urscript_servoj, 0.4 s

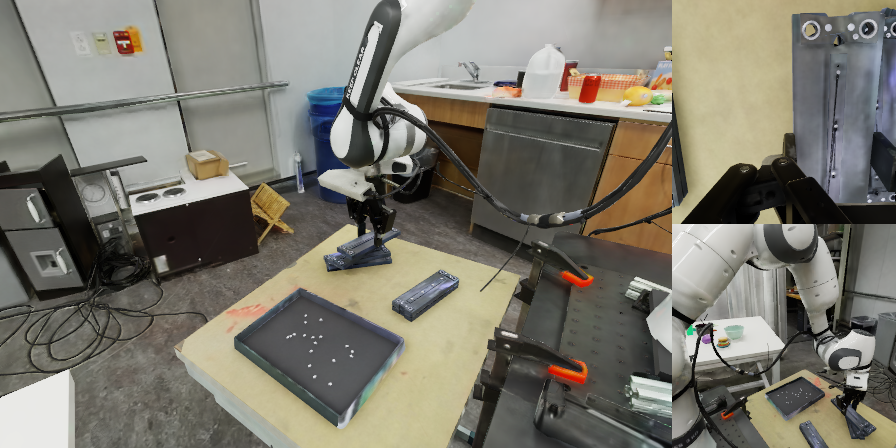R joints -3 43 -9 -117 18 159 78, 555 -132 -25, 0 0 -100, 97 -24 0, 53. Camera 180 489 398, 54 -70 -47, -81 -59 -4
servoj([-0.0525, 0.7478, -0.1506, -2.0463, 0.3093, 2.7730, 1.3655])
rq_move(101)

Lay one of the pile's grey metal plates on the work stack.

servoj([-0.1731, 0.6325, -0.0518, -2.2227, 0.1061, 2.8503, 0.8598])
rq_move(216)
